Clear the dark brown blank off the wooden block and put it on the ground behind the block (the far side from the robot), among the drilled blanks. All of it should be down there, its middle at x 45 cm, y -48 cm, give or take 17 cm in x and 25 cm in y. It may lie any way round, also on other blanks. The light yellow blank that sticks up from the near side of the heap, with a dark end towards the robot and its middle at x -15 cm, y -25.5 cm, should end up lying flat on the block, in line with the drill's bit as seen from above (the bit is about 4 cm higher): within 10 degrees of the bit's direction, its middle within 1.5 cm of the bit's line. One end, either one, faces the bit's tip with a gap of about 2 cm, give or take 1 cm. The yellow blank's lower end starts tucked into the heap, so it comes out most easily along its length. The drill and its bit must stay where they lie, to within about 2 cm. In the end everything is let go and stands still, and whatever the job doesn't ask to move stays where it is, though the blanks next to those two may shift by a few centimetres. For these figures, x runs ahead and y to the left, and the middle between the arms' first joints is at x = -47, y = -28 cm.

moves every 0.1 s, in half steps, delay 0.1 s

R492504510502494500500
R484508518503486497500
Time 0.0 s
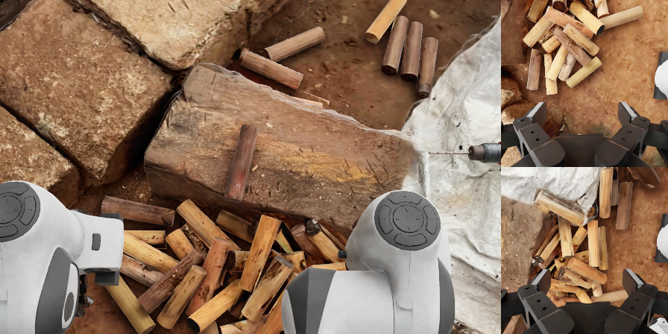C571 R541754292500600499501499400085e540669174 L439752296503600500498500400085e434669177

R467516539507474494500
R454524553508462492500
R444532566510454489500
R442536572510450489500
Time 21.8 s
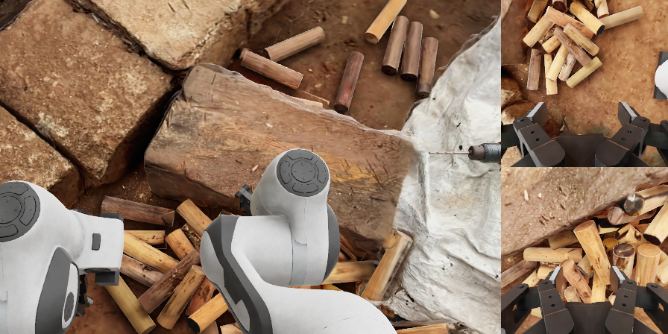C571 R504788319485599502572513432056e534662221 L439752296503600500498500400085e434669177

R448492455501506504500
R447494452501508504500
R444498448501508506500
R437504439500510506500
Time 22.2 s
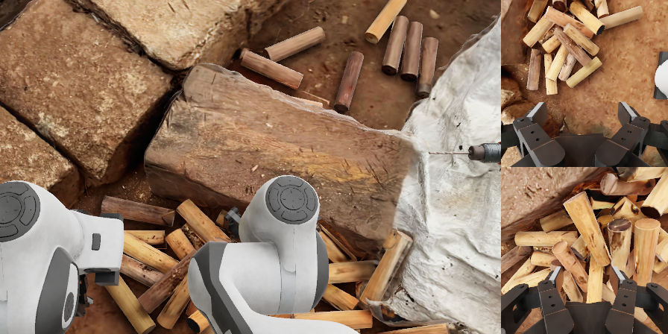C571 R499789309483599501570513430056e533661214 L439752296503600500498500400085e434669177

R448500455501506506500
R446506456501508506500
R443514453500508506500
R439520447500510506500
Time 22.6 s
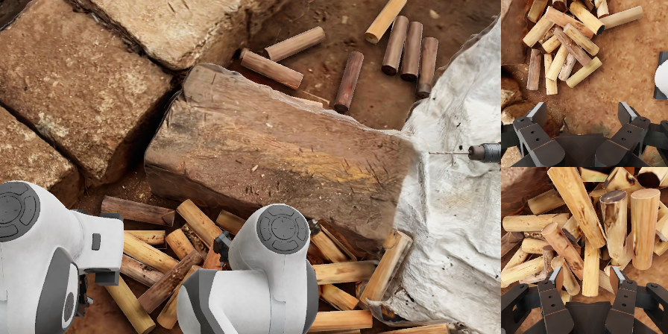C571 R494792300481598500568513428056e533661209 L439752296503600500498500400085e434669177

R445514460499506504500
R449516468499506504500
R453514479500506506500
R453514485500506506500
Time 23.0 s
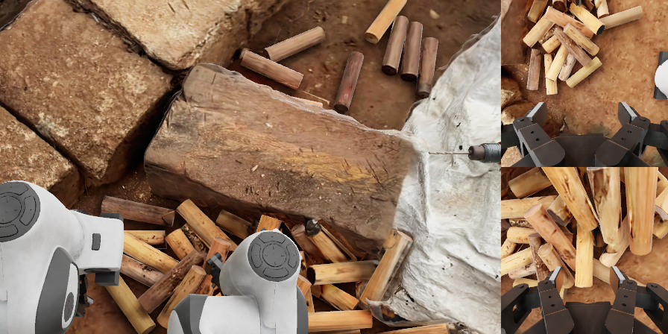C571 R490797291479598499565513425056e532661208 L439752296503600500498500400085e434669177

R453514487500504506500
R454514491500504506500
R453512495
R454512499
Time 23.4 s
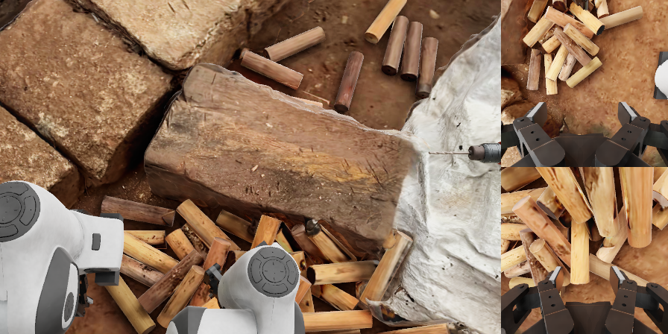C571 R489800288478598500562514423056e532661207 L439752296503600500498500400085e434669177

R455512501
R455512501499500504500
R454512499
R455508503
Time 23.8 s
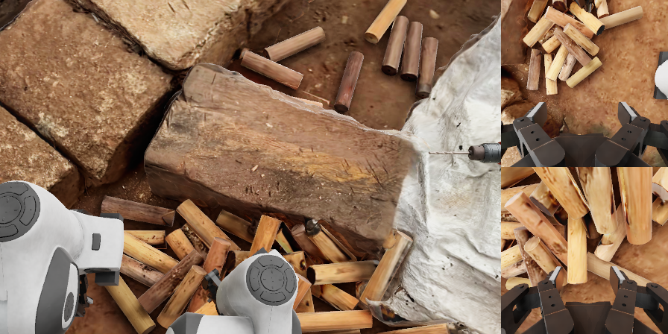C571 R488802286478597500561514422056e532661208 L439752296503600500498500400085e434669177

R456502507
R457498511500498506500
R460498512500498506500
R460498512
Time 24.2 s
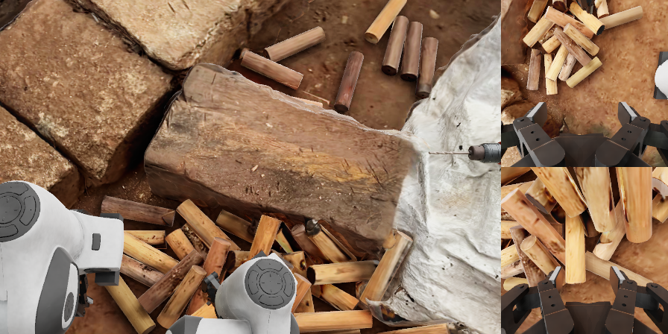C571 R487803285477597500560514422056e532661209 L439752296503600500498500400085e434669177

R460498512
R462498512
R470498512
R482498511
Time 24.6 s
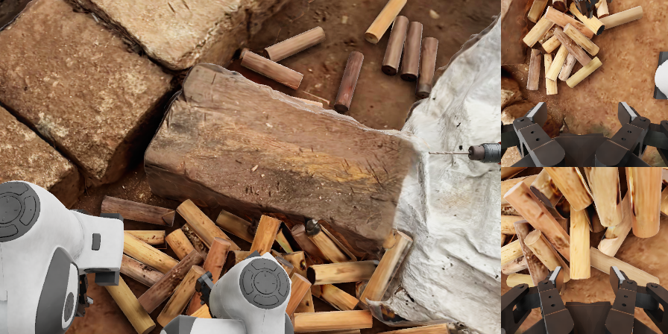C571 R484802285476597500561515422056e531661210 L439752296503600500498500400085e434669177

R493500506
hold
R504500501
R506498500
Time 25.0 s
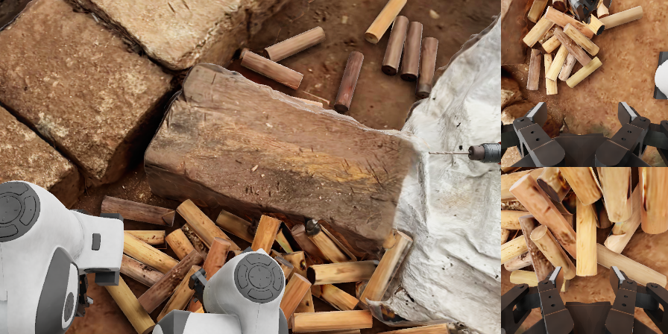C571 R481803286475597499562515423056e531661213 L439752296503600500498500400085e434669177

R506498500
R506498500
R506498500
R506498500
R504498499
R504498499
R503498497
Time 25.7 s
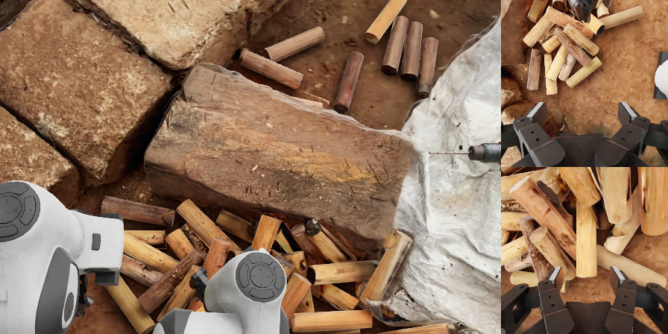C571 R482803287475597500561515423056e531661213 L439752296503600500498500400085e434669177

R503498497
R503498497
R503498497
R503498497
R503498497
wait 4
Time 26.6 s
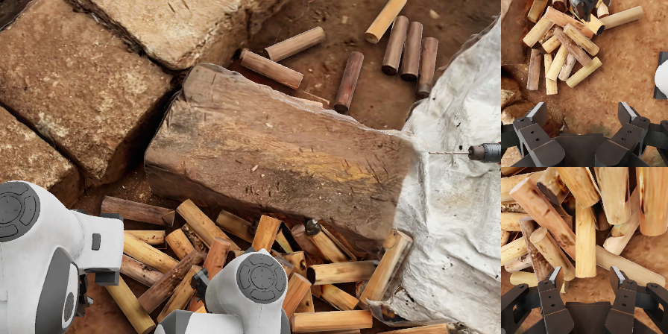C571 R483802287475597500561516423056e531661213 L439752296503600500498500400085e434669177

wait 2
R491520498
R485540498
R479558499
R475570500
R473572501
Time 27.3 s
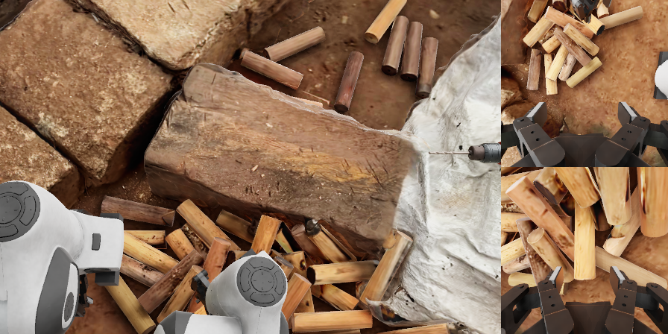C571 R482806286475597500561516423056e530662217 L439752296503600500498500400085e434669177

R474560502
R471550507498500500495
R469542510499500502495
R469536510
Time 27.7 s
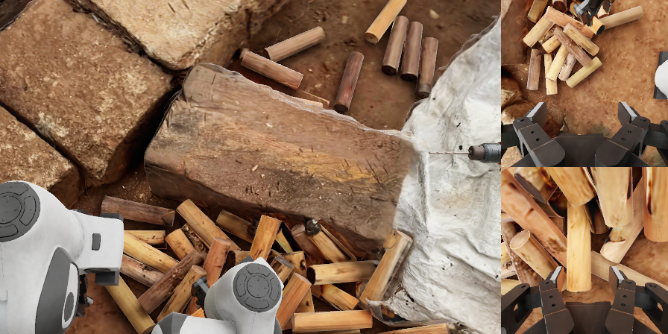C571 R482812285476597500562515423052e528663224 L439752296503600500498500400085e434669177

R471534509
R473534509
R473534509
R473534509
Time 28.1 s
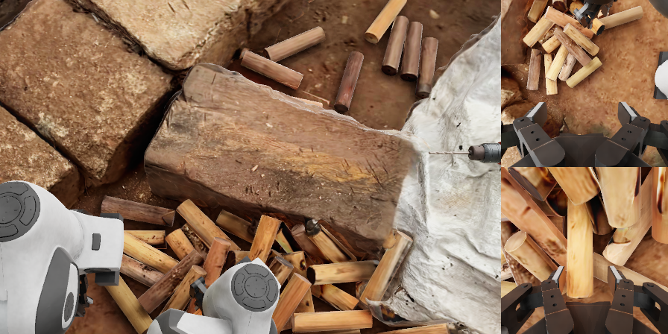C571 R481816285476597499562515423051e526664229 L439752296503600500498500400085e434669177

R475528506
R477522508
R479518507
R479514507
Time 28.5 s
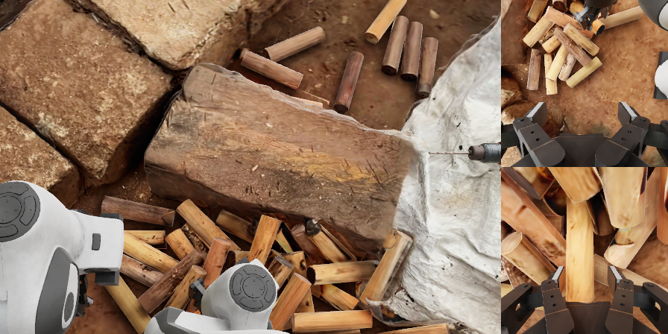C571 R480818285476597499562515423051e525665232 L439752296503600500498500400085e434669177

R479512507
R481512507
R483512506
R488510503
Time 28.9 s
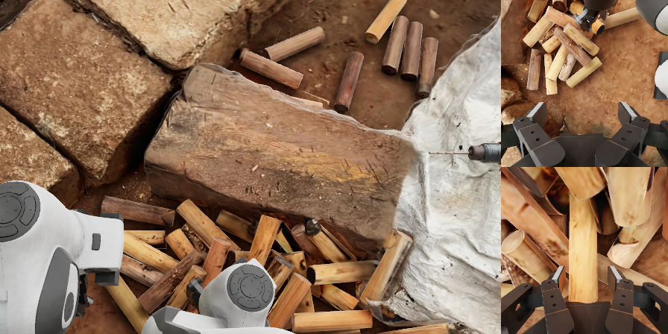C571 R478819286475597499562515423051e525666234 L439752296503600500498500400085e434669177

R494506501
hold
hold
R502496501
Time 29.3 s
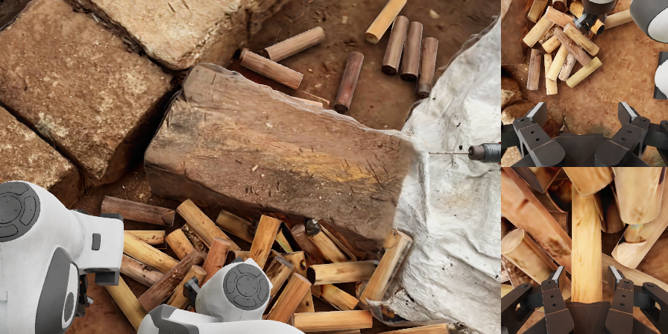C571 R477820286475597499561515423051e524667236 L439752296503600500498500400085e434669177

R502496500
R502496500
R502496500
R502496500
R502496500
R502496500
R502496500
R502496500
R502496500
R502498500
hold
R503500497
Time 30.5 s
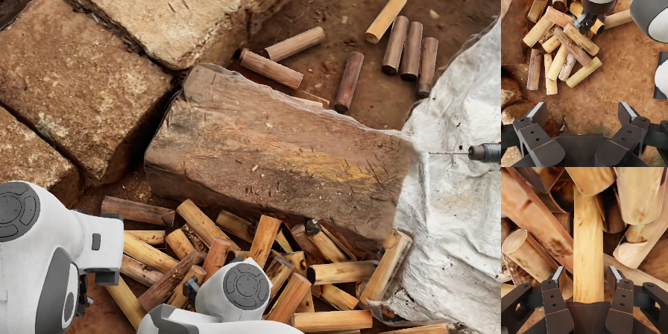C571 R477820287475597500561516423051e524667236 L439752296503600500498500400085e434669177

R503500497
R503500497
R503500497500500498460
R503500497500500498460
R501500498500500498460
R501500498500500498462
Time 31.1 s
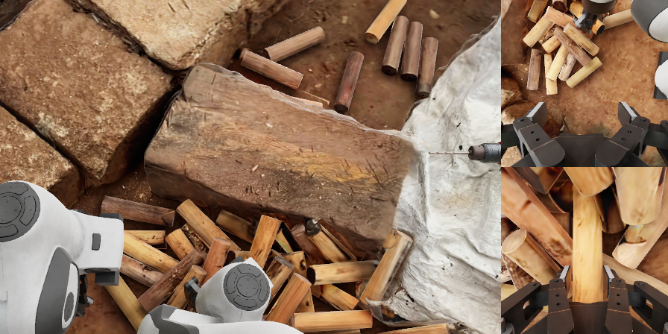C571 R477820286475597500562516423033e524667236 L439752296503600500498500400085e434669177

R500500498500500498467
R500500500500500500467
R500500500500502500467
hold
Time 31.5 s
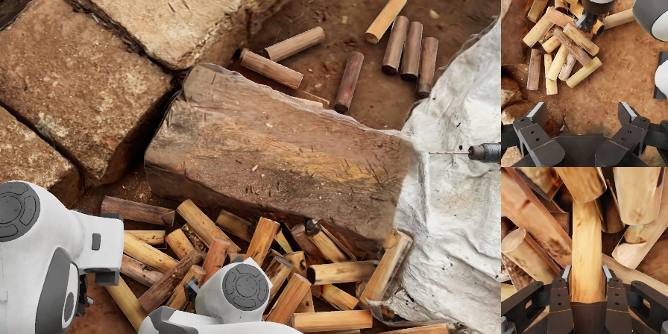C571 R477820286475597499562515423033e524667236 L439752296503600500498500400085e434669177

hold
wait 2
R491488490
R480474478
R469458469
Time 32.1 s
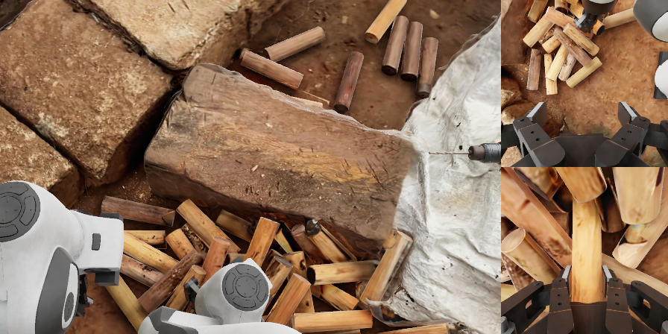C571 R477819286475597500561515422033e524666234 L439752296503600500498500400085e434669177

R461444460
R464420462
R471402468
R484374479501500498490
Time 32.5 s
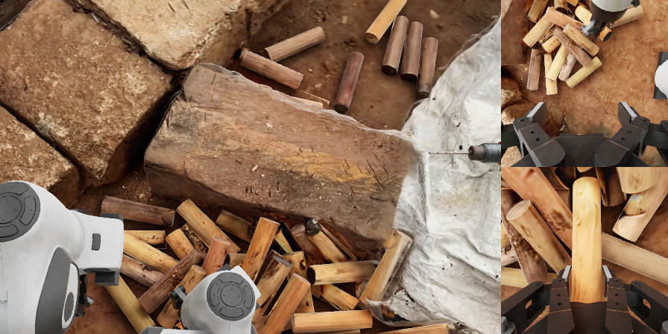C571 R470811281475597498561515422033e526664222 L439752296503600500498500400085e434669177

R497354488502504493490
R515354502505516486490
R533364516505526478490
R556400535505528478490
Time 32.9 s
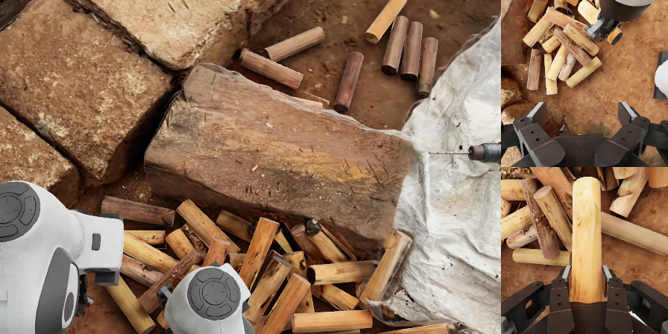C571 R469794279478598499558512420033e532662204 L439752296503600500498500400085e434669177

R568432551503526479490
R574458564501522481490
R552478551499514486490
R547488554500512490490
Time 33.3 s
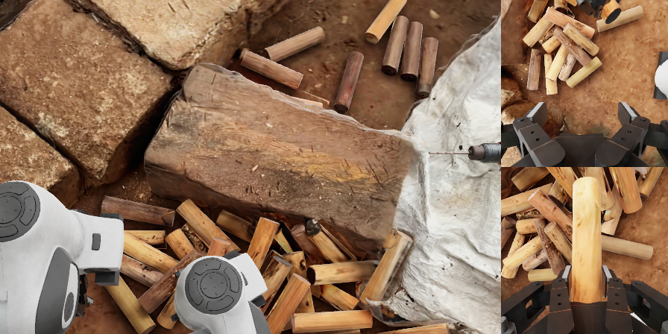C571 R481783286489599504547509412033e533664190 L439752296503600500498500400085e434669177

R548490558498510490490
R558490566498510490490
R540492554496508493490
R544496559497506495490
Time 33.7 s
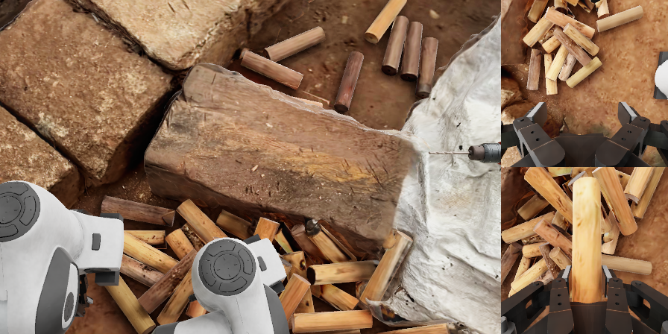C571 R489782292494600506542508410033e532664191 L439752296503600500498500400085e434669177

R547500563497506495490
R555500573496508493490
R540502562495506495490
R543502565495508495490
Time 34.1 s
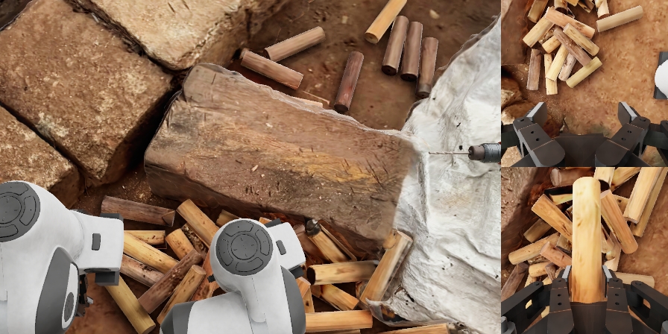C571 R497781298498600507538507408033e530663194 L439752296503600500498500400085e434669177

R546504569495508495490
R558504576496512493490
R542504562495508495490
R545506565495510495490
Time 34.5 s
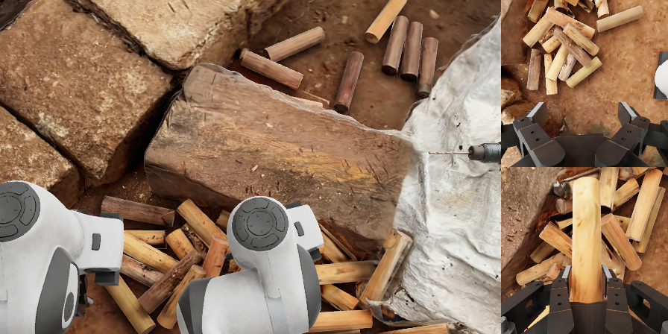C571 R506781306503600507533505406033e530662200 L439752296503600500498500400085e434669177

R548506568496510493490
R559506578496512491490
R543506565497508495490
R546508569495510495490
